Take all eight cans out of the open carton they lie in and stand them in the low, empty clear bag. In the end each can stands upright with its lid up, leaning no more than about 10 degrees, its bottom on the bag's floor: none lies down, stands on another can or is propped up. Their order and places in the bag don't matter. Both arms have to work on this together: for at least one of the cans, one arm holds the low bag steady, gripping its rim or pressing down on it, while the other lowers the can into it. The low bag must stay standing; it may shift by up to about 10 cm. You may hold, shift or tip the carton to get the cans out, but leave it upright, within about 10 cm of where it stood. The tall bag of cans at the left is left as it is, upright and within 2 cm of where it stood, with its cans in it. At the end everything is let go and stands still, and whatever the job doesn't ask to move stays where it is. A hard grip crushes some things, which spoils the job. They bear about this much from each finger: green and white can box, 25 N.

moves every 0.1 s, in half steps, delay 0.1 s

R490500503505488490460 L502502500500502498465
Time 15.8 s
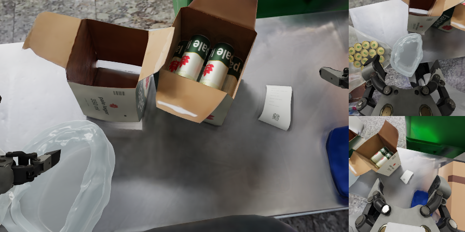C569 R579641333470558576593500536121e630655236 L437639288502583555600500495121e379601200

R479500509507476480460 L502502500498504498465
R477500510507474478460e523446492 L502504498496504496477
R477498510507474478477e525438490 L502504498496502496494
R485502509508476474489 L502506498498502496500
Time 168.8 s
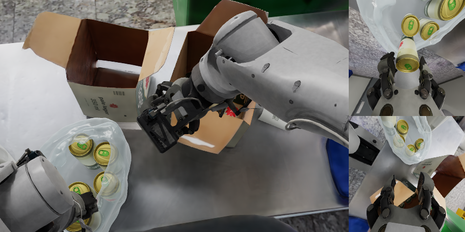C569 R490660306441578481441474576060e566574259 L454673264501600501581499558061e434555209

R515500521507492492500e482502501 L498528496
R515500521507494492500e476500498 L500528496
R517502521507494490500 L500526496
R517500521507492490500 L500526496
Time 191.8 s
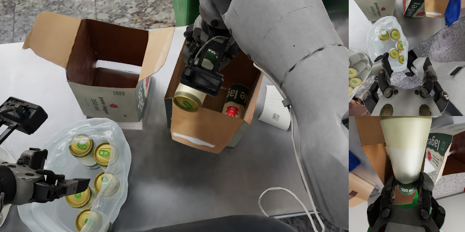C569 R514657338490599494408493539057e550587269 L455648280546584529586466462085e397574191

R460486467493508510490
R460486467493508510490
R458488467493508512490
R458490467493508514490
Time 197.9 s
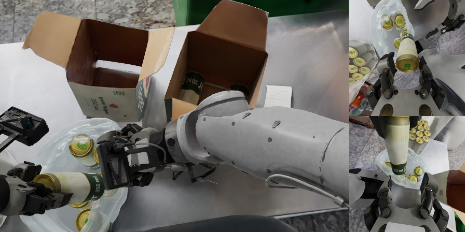C569 R467658286415551489476480595077e561571254 L448650273532593518588477459061e401570190

R515484511504496496488 L481504481491508519490
R517488519504494494493 L481506481491508519490
R516492523507494492500 L481506479491508519490
R516494525507494492500 L481504479491508519490
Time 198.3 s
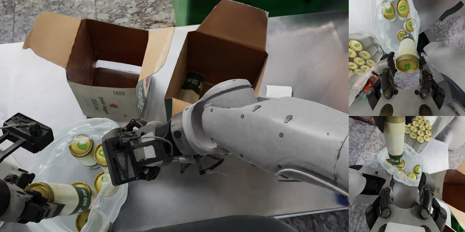C569 R470656288417554486471479593066e564570253 L444651269520597511588487455061e405567191

R516494523507492492500 L483504479491508519490
R516494525507494492500 L483506481491508519490
R516494523507494492500 L483510483491508517490
R516496523507492492500e515508511 L487514485493510514490
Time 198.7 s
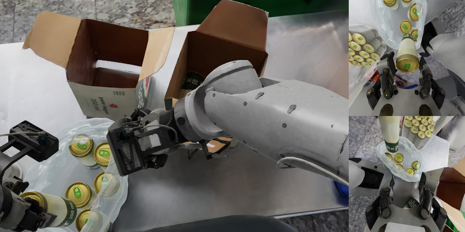C569 R474656292422560484464477591066e564570254 L441652265508600504587495451061e409564193

R516496523507492492500e515508513 L489516485493510512490
R514492523504494494500 L493520489495512508490
R514494523505494492500 L495522492496512506490
R514496523507494492500 L498524494498512504490
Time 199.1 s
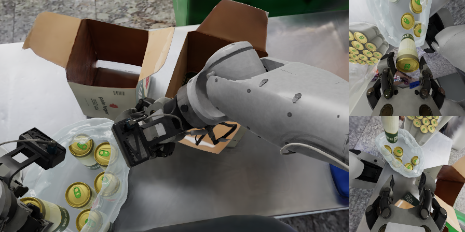C569 R478655296427566482458476587066e566571255 L439655263501600500583499445061e411563195

R514496523507492492500 L498526496498514502490
R515494521505492492500 L500528496498514500490
R515494521506494494500 L500528496498514500490
R515496521506494494500 L498528496498514500490
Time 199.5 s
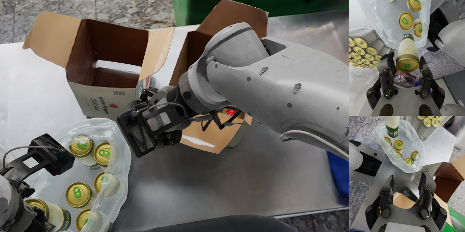C569 R481655300432571481451475584066e565572257 L439660263500600500578500437061e410563198

R517496521505492492500 L498528496498514500490
R514494523505492492500 L500528494498512500490
R513492521506492494500 L500528494498512500490
R515494521506492494500 L498528496498514502490
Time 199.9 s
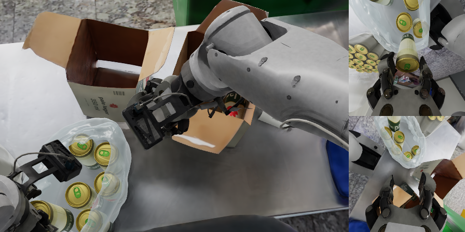C569 R485655305438576481445475579066e565574258 L439665263500600500571500430061e408564201

R515494521505494492500 L498528496498514502490
R515494521505494492500e486502503 L500528494498512500490
R513494521506492494500e482502501 L500528494498512500490
R517498521507492492500 L498528496498508500490
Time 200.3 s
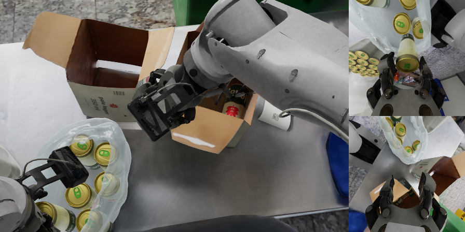C569 R488654309443580480439475575066e565575260 L439671263500600500565500424061e407565204

R517498521505494490500 L498528496498506500490
R515498521505494492500 L498528494
R513498519507492492500e474502500 L500528494
R513498519507492492500e468500496 L498530496
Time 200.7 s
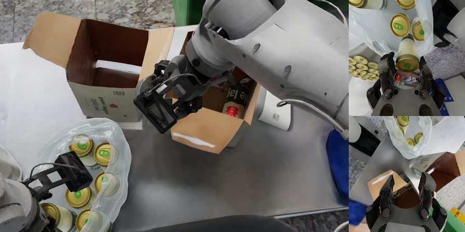C569 R492653313450584480433476570066e562576261 L439677263500600500562500421061e406566209

R516502523507492490500 L498528496
R515502521507492492500 L498528494
R515504519505494492500e472504500 L498528494
R513504519505492492500e462504495 L496528494
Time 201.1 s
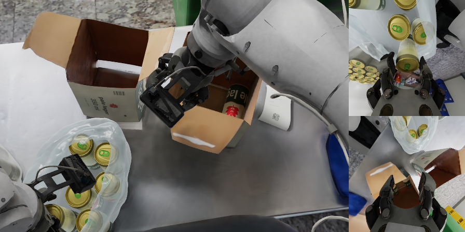C569 R495654317456588481428478565066e558577262 L439682263501600500562500422061e406568213

R518508523507492488500 L496528494
R517508521507494490500 L496528496
R515506519507494492500 L498530496
R515506519505492492500e472508500 L498530494
